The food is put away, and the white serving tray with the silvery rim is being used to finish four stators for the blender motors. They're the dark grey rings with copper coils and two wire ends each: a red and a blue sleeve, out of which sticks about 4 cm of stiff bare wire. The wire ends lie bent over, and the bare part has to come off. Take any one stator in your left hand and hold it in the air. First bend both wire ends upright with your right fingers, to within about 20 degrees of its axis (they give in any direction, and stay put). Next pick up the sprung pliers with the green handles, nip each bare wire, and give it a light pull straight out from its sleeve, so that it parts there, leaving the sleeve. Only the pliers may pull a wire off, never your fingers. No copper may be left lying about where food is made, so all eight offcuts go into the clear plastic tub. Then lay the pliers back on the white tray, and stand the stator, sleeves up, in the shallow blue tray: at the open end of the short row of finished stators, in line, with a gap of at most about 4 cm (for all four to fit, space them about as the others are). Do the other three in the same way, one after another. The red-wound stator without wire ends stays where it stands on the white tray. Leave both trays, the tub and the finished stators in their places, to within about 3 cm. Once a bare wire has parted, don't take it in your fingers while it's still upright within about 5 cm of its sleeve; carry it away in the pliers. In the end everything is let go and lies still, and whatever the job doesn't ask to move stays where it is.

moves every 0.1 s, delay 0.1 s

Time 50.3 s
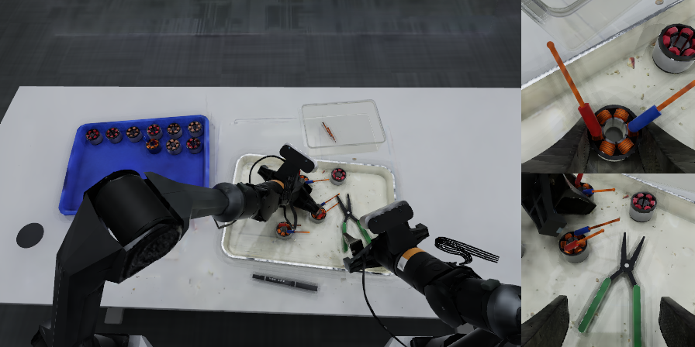C561 R549663307472570566592499539067 L523677341546572552575500434034

L499500501500500500468
L497488502
L495476503498501500490
L494471502498508504490
L494471503497513507490
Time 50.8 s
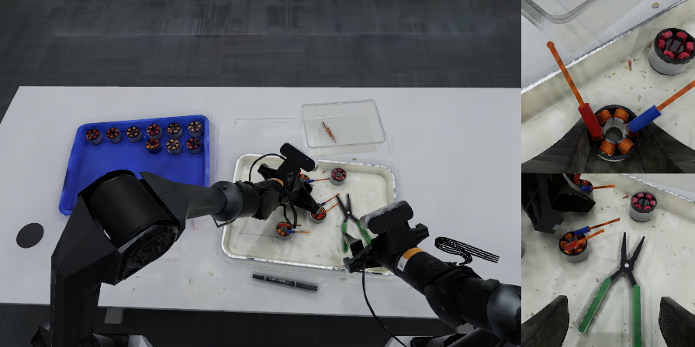C561 R549663307472570566592499539067 L523675341546573551574500433034

L494476503497518508490
L494479502497521508490
L495480500496523506490
L497480499496523503490
R492493506503498502460 L497479499496524500490
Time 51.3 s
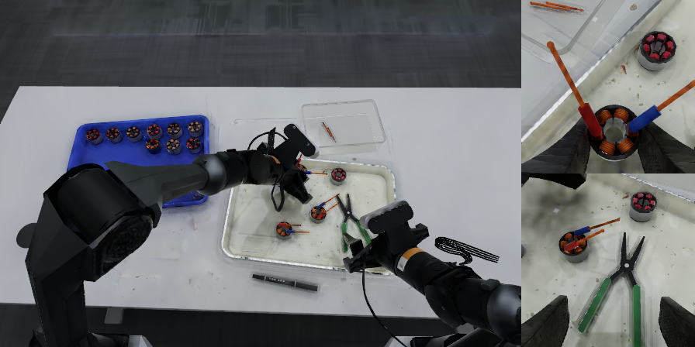C561 R549663307472570566592499539067 L521667343549579536555504416034

R484485513505495504460 L497479499497524499490
R475477519509492506460 L498480498498523497490
R470473523511490507465 L498482497498521496490
R474475521511491506478 L499486496498517496490
R474477520510491506500 L499488496498515495490
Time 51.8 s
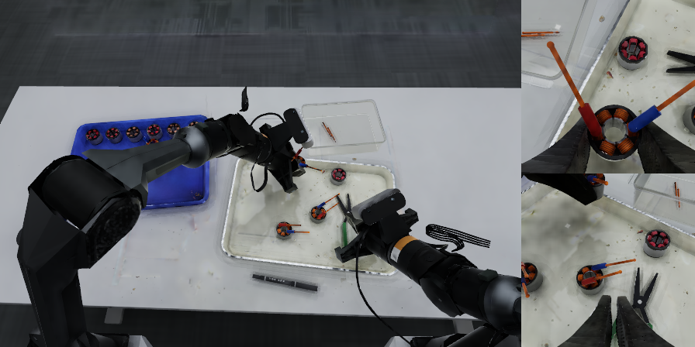C561 R542656313463562569588500547002 L520660344558579519528502404034

R476480518509491506500 L499489496498514495490
R478482516508491505500 L499490497498513495490
R481485513507493505500 L499490497498512495490
R484488511505494504500 L499491497498510495490
R487490509504496503500 L499491496498509495490
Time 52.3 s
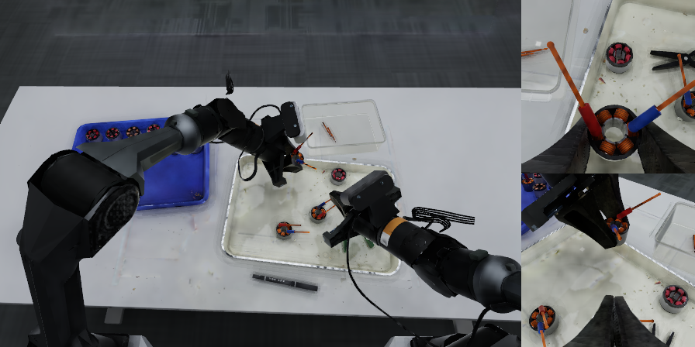C561 R534648320452551571583499556000 L519657344564576508512501401034

R489492508503496503500 L500491496498508496490
R491494507502497502500 L500492496499507496490
R491495505501497502500 L500492496499507496490
R492496505501497502500 L500493497499506496490
R492497505501498502500 L500492497498506496490
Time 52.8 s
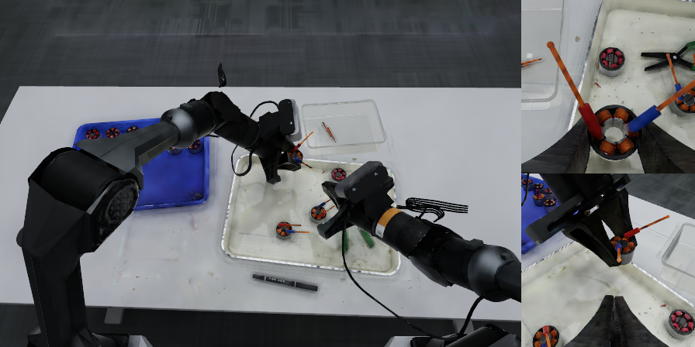C561 R530644323447547571580499560000 L519655344567574503504501400034

R493497505501498502500 L500492497498506496490
R495498504 L500493496498504497490
R496499502 L500495496498503497490
R497501501 L501496496498502498490
R498501501 L501496496498502498490
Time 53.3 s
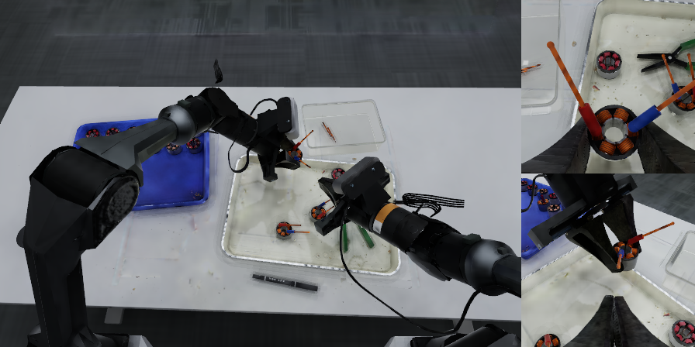C561 R529643324446546571579499561000 L518655344568573500499501400034

R498501501 L500496496498501498490
R498501501 L500496497
L500497499
L500498499
hold
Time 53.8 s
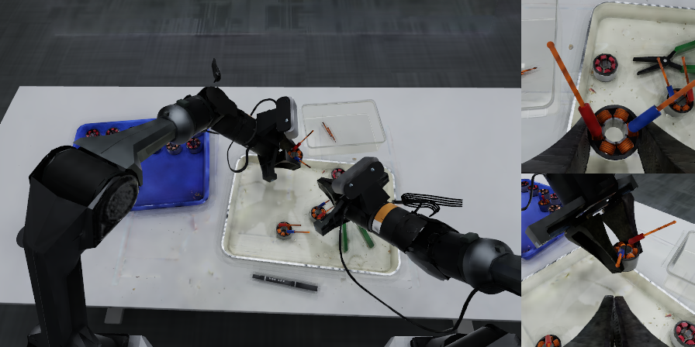C561 R528643324445545570579500562000 L518654343570572498498499400034

hold
hold
R495505508
R490511516
R488512518
R488511517
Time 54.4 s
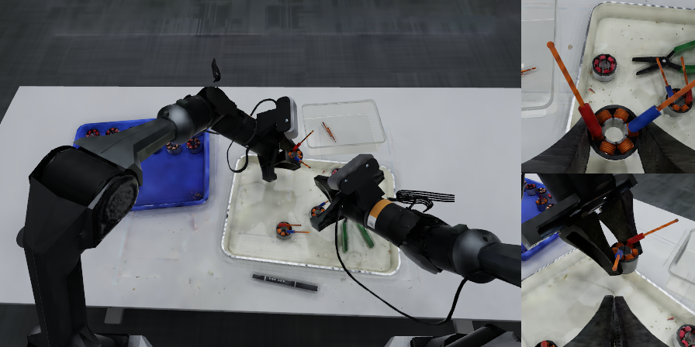C561 R527645326445546570579501561000 L518654343570572498498499400034

R492506510
R496502505
R497493504
R495486506
R493483509
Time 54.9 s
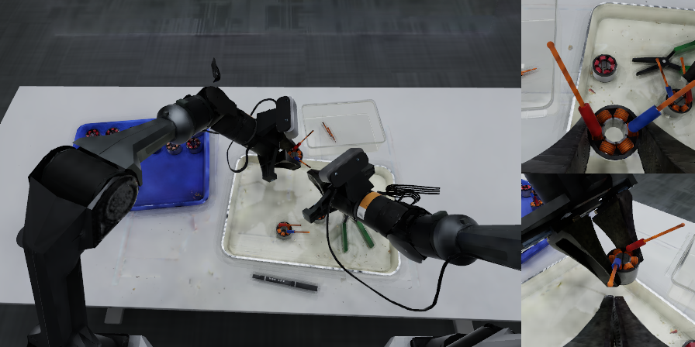C561 R524647332445545571579501561000 L518654343570572498498499400034

R492481509
R491484511
R490486513
R490489514
R490494513
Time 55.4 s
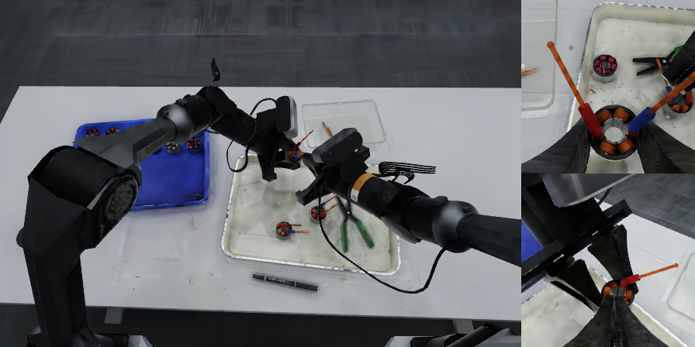C561 R521641338445544571579501561000 L518653343570572498498499400034

R493500507
R496503501
R503504496
R508504493
R515509498
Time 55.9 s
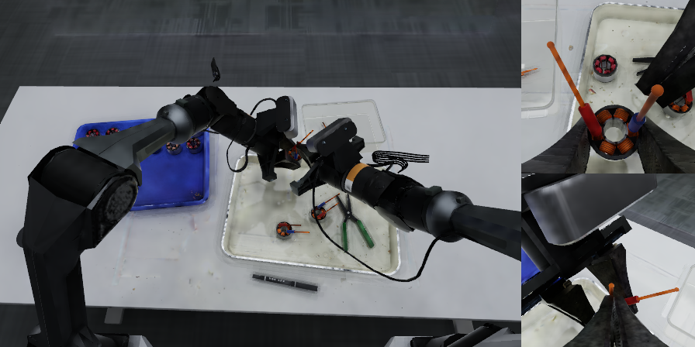C561 R519639340445544571579500561000 L518653343570572498498499400034

R520512504
R518513514
R515517520
R511516525
R508513529
